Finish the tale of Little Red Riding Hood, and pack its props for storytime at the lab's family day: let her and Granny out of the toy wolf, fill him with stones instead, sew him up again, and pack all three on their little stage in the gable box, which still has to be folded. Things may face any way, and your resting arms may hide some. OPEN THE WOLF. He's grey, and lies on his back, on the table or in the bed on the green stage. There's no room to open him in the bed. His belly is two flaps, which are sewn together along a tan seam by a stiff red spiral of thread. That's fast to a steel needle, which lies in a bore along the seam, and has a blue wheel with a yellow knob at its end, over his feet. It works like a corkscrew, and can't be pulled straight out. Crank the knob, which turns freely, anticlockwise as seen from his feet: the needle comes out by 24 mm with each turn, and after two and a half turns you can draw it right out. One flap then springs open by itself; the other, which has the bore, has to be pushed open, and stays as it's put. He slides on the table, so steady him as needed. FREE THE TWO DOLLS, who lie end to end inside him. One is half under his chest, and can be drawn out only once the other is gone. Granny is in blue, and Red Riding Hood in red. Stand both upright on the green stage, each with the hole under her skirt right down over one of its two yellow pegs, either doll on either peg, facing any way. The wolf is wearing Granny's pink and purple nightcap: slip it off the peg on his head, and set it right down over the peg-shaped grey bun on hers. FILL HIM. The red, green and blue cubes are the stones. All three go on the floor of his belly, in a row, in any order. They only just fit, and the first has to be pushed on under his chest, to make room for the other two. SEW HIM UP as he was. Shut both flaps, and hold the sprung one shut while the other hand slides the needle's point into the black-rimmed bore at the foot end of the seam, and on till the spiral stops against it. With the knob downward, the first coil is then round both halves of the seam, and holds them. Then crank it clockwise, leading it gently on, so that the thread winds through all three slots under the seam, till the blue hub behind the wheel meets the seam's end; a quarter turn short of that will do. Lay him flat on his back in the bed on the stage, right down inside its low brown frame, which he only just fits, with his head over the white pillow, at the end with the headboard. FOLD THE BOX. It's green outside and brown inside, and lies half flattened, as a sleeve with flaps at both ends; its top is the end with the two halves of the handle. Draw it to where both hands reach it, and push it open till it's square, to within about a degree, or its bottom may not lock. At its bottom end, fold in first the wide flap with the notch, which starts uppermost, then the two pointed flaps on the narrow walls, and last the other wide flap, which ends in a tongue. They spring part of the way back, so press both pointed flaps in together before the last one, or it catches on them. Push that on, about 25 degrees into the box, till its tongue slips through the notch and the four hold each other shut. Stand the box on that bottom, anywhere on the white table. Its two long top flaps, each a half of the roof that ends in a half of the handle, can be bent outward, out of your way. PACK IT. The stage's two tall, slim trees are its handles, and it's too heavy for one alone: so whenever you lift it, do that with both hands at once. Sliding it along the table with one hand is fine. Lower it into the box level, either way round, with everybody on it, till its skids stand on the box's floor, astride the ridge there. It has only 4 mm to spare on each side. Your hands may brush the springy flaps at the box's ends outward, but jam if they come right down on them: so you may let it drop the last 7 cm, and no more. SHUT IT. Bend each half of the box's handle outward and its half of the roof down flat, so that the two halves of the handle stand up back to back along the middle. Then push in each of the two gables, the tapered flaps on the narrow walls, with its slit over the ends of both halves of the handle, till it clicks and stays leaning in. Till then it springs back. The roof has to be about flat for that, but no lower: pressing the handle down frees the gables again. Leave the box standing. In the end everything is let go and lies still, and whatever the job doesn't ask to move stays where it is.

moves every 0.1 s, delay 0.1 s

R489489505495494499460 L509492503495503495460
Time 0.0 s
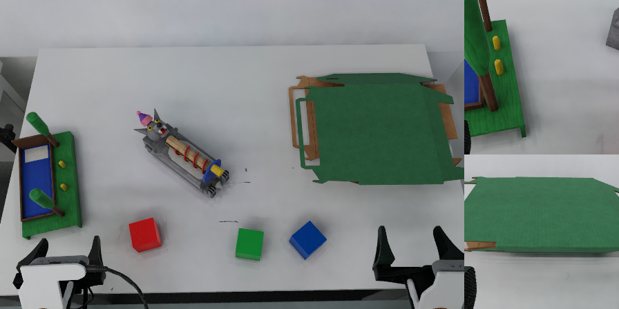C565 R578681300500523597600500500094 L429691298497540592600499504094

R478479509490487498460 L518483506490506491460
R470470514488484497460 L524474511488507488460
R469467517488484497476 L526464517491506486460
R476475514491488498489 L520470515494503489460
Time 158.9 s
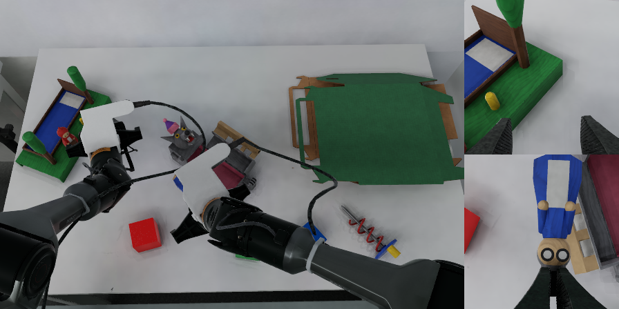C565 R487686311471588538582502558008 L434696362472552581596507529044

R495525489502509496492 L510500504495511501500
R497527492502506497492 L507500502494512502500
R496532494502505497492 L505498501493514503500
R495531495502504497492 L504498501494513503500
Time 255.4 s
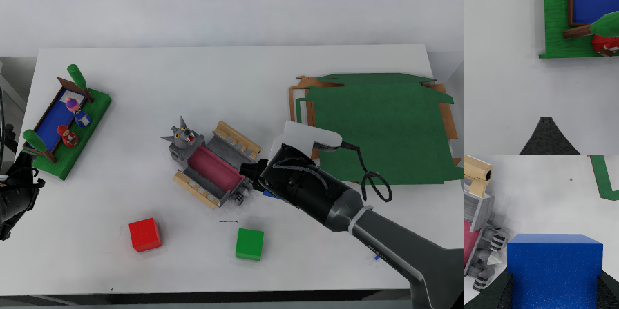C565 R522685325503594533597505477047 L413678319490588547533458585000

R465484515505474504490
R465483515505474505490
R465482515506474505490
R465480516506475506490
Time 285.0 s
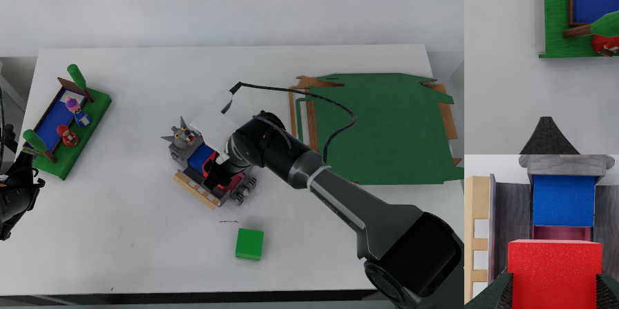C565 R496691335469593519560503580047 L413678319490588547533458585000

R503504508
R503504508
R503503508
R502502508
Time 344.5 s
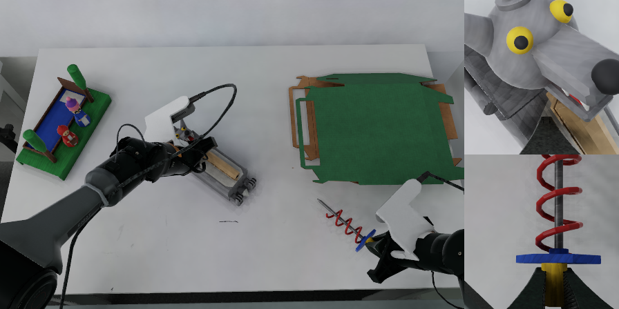C565 R564696297468591527573505568013 L484698341529588537586459530000

R470490519506497502490 L494530482490501505500
R466490520506496502490 L493530482490501505500
R461489521506496503490 L493530482490501505500
R468490520506498502490 L493530482490501505500
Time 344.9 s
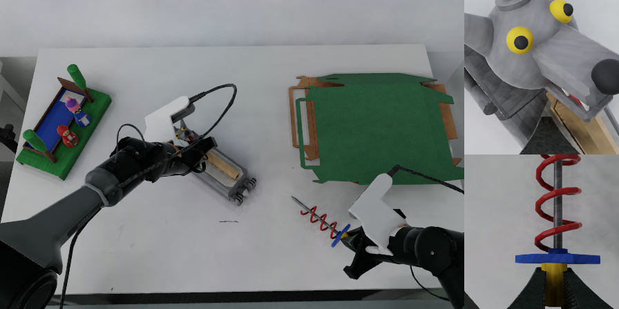C565 R553695299464589527567505574013 L484698341529588537586459530000

R472490519506498502490 L493530482490501505500
R475490518506498502490 L493530482490501505500
R477489518507498502490 L493530482490501505500
R480488517507499502490 L493530482490501505500
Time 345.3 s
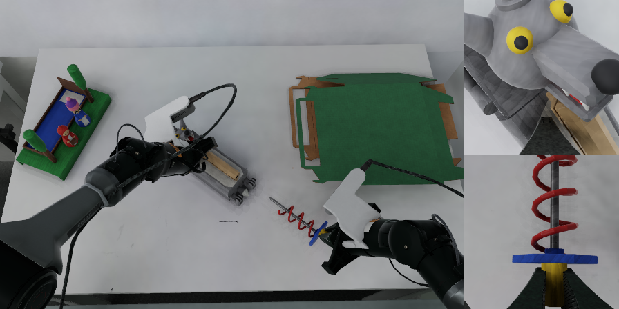C565 R544696301462589524564507577013 L484698341529588537586459530000

R483488517507499502490 L493530482490501505500
R486488516506499502490 L493530482490501505500
R487488516507500502490 L493530482490501505500
R487488515507500502490 L493530482490501505500
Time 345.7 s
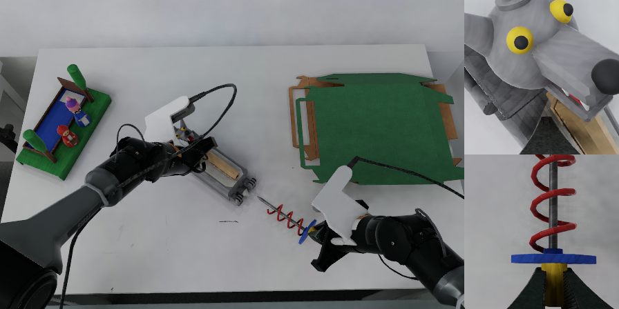C565 R540696302461589523562507578013 L484698341529588537586459530000

R487487516507500503490 L493530482490501505500
R488487516507500503490 L493530482490501505500
R490487515507500502490 L494530482490501505500
R491487514507500502490 L494530482490501505500
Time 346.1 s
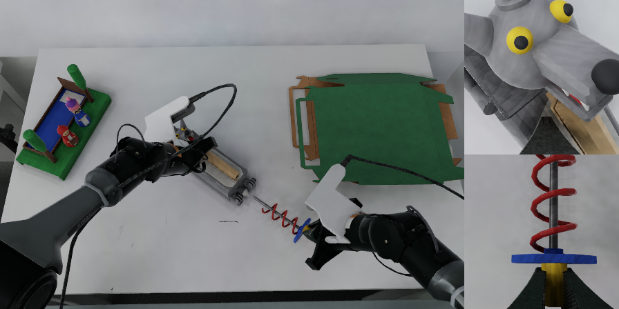C565 R538696303460589522561507579013 L484698341529588537586459530000

R493487514507501503490 L493530482490501505500
R495487514507501502490 L493530482490501505500
R495487513507501502490 L493530482490501505500
R495487513506501502490 L493530482490501505500
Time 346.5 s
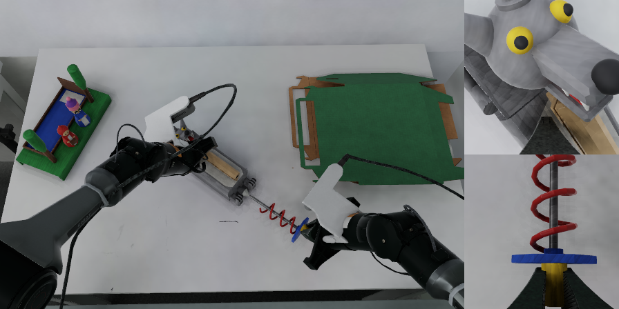C565 R537696303460589522560507579013 L484698341529588537586459530000

R495487513506501502490 L493530482490501505500
R495487513506501502490 L493530482490501505500
R495488513506501502490 L493530482490501505500
R496488512506501502490 L493530482490501505500
R496487512507501502490 L493530482490501505500
R496487512507501502490 L493530482490501505500
R496487512506501502490 L493530482490501505500
R496487512507501502490 L493530482490501505500
R496487512507501502490 L494530482490501505500
R496487512506501502490 L494530482490501505500
R496487512506501502490 L493530482490501505500
R496487512507501502490 L493530482490501505500
R496487512507501502490 L493530482490501505500
R495487512507501502490 L493530482490501505500
R496487512506501502490 L493530482490501505500
R496487512506501502490 L493530482490501505500
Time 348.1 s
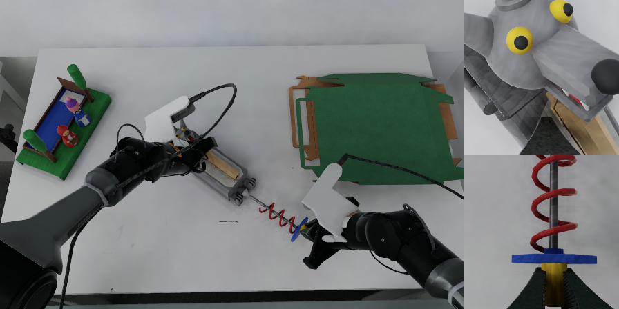C565 R537696303460589522560508579013 L484698341529588537586459530000

R496487513507501502490 L493530482490501505500
R496487512507501502490 L493530482490501505500
R496487513507501502490 L493530482490501505500
R496487513507501502490 L493530482490501505500
R496488512506501502490 L493530482490501505500
R497489511506501502490 L493530482490501505500
R497489511506501502490 L493530482490501505500
R497489511506501502490 L494530482490501505500
R497489511506501502490 L494530482490501505500
R497489511506501502490 L493530482490501505500
R497489510505501502490 L493530482490501505500
R497490510505501502490 L493530482490501505500
R497490510505501502490 L493530482490501505500
R497489510505501502490 L493530482490501505500
R497489510505501502490 L493530482490501505500
R497490510505501502490 L493530482490501505500
R497490510505501502490 L493530482490501505500
R497490510505501502490 L493530482490501505500
R497490510505501502490 L493530482490501505500
R497490510505501502490 L493530482490501505500
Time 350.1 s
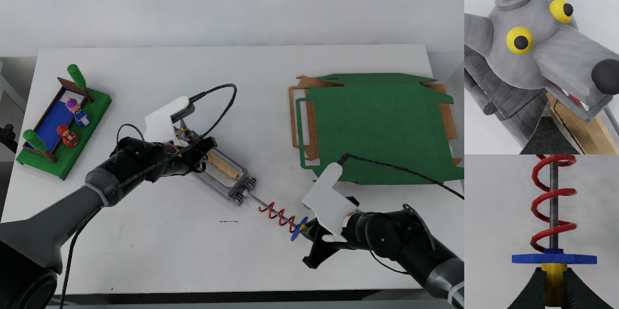C565 R536696304459588523561507579013 L484698341529588537586459530000

R497491508504501502490 L494530482490501505500
R498493505503501501490 L494530482490501505500
R499496503 L493530482490501505500
R499497502 L493530482490501505500
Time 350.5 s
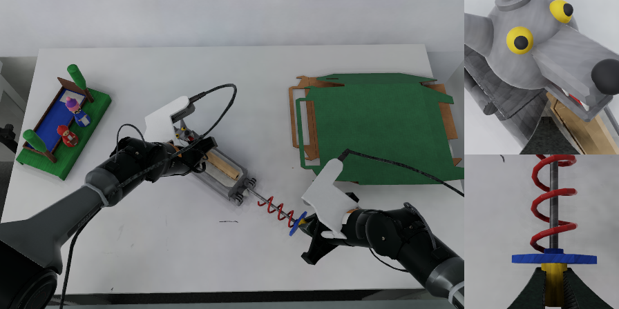C565 R536694306459587526561506579013 L484698341529588537586459530000

R500497502 L493530482490501505500
R500497501 L493530482490501505500
R500497501 L493530482490501505500
R500498501 L493530482490501505500
R500498501 L493530482490501505500
R500498501 L493530482490501505500
R500498501 L493530482490501505500
R500499501 L493530482490501505500
R500499500 L493530482490501505500
L493530482490501505500
L493530482490501505500
L494530482490501505500
